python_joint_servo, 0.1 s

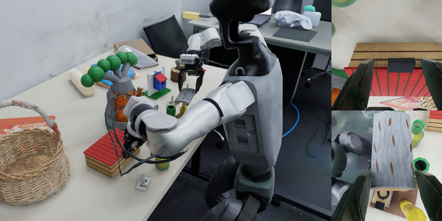R joints -59 -84 41 -28 58 30 61, 192 -70 153, -17 71 -68, 99 14 -10, 49. L joints -63 86 -56 -20 41 -44 -54, 252 188 59, 31 -2 -95, 4 100 -1, 52. Camera -125 688 609, 39 -74 -55, -88 -47 1
right.servo_j([-1.037, -1.459, 0.720, -0.494, 1.005, 0.521, 1.069])
right.gripper.move(0.049)
left.servo_j([-1.093, 1.500, -0.978, -0.346, 0.720, -0.764, -0.950])
left.gripper.move(0.052)

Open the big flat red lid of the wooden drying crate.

right.gripper.move(0.006)
left.servo_j([-1.081, 1.487, -0.985, -0.333, 0.766, -0.751, -0.934])
